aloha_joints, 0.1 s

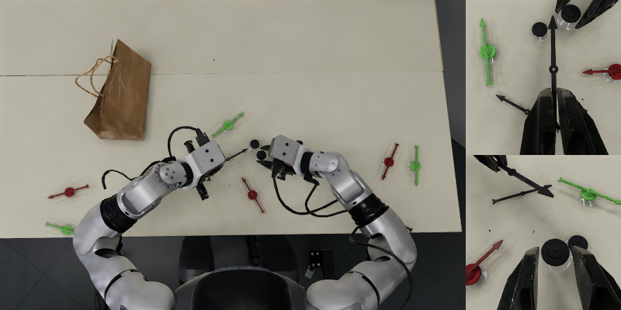R joints -40 -55 39 -4 41 26 40, 292 -63 50, 26 77 -58, 94 -33 -2, 24. L joints -49 49 -29 -27 -55 74 -17, 270 37 78, 28 -59 -76, -89 -45 2, 3. Camera 149 7 860, 18 0 -98, -2 -100 0
[-0.860, 0.852, -0.502, -0.471, -0.953, 1.289, -0.302, 0.04, -0.694, -0.958, 0.687, -0.078, 0.723, 0.454, 0.703, 0.30]

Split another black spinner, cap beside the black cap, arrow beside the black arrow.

[-0.678, 0.529, -0.201, -0.474, -1.647, 1.588, 0.706, 0.00, -0.561, -0.966, 0.561, -0.251, 0.877, 0.617, 0.329, 0.00]
